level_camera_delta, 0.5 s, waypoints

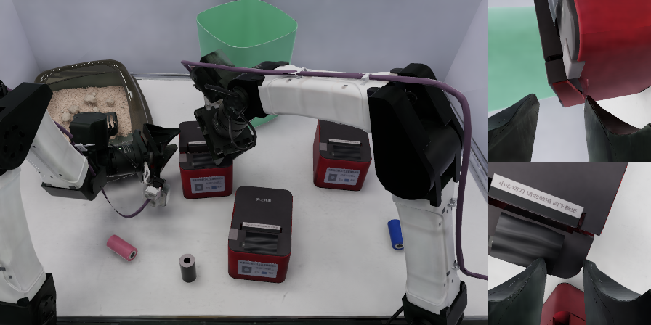R -26 586 588, -23 84 50, 89 -2 45, 33. L -132 596 635, 88 21 43, -19 98 -10, 38. Camera 699, 2 72 69, 100 -2 0

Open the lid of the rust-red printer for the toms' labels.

R507528492494500494499 L515501493499503501501
